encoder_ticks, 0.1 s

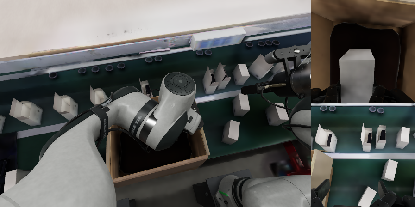R joints -2 -63 -9 -163 -5 126 -5, 344 -368 381, 45 0 -89, -2 -100 -1, 89. L joints -27 -11 -23 -139 -5 129 42, 301 -45 233, 1 0 -100, -100 -2 -1, 50. Camera 127 42 852, 44 -9 -89, -21 -98 0
2021,1327,1945,191,1987,3484,1986,89,1742,1927,1788,467,1995,3516,2523,50

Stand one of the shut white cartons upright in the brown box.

2021,1327,1945,191,1987,3484,1986,89,1739,1935,1788,473,1994,3514,2537,50
